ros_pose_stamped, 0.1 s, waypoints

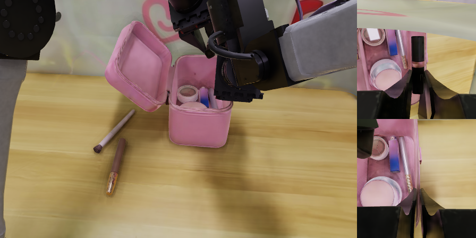R 385 -78 106, 82 -3 -57, -4 -100 0, 5. L 451 -28 167, 45 -39 -80, 0 -90 43, 17. Camera -92 -4 458, 74 4 -67, 7 -100 1
right_pose: {position: {x: 0.3845, y: -0.0776, z: 0.1056}, orientation: {x: 0.885, y: -0.017, z: 0.464, w: 0.008}}
right_gripper: {position: 0.0045}
left_pose: {position: {x: 0.4513, y: -0.0276, z: 0.1667}, orientation: {x: 0.949, y: 0.049, z: 0.226, w: 0.216}}
left_gripper: {position: 0.0166}

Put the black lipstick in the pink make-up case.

right_pose: {position: {x: 0.3844, y: -0.0774, z: 0.1053}, orientation: {x: 0.884, y: -0.020, z: 0.467, w: 0.011}}
right_gripper: {position: 0.0000}
left_pose: {position: {x: 0.4495, y: -0.0269, z: 0.0790}, orientation: {x: 0.970, y: 0.025, z: 0.226, w: 0.084}}
left_gripper: {position: 0.0000}
